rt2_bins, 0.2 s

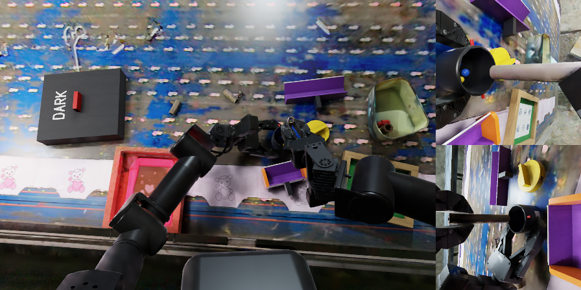R 461 -126 181, 74 19 -64, -25 97 0, 18. L 472 -127 15, 10 -88 -46, -99 -11 0, 72. Camera 153 -3 1015, 28 9 -95, 4 -100 -8

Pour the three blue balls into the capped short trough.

0 128 128 128 128 128 128 255 128 128 128 128 128 128 178
